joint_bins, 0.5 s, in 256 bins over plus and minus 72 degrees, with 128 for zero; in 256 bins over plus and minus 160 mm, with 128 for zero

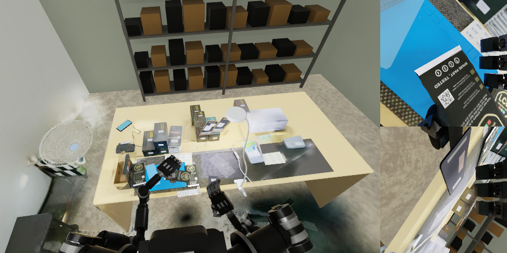R joints 104 -62 -147 -41 43 -83 -43, 400 -220 12, 72 -16 -68, -66 13 -74, 71, tips -110 -55 138, -128 -136 138, -103 -155 138, -79 -174 130. L joints -97 -102 -113 83 -59 -42 -79, 542 63 71, -2 19 -98, 100 -7 -4, 83, tips -107 50 141, -138 148 133, -110 165 136, -85 184 129. Camera -127 -38 1317, 68 -4 -73, -10 -99 -3

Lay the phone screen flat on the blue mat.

133 128 128 134 127 128 133 103 128 122 124 141 143 126 140 144 126 139 144 126 99 144 208 69 104 227 96 184 128 128 128 128 128 128 128 128 128 128 128 128
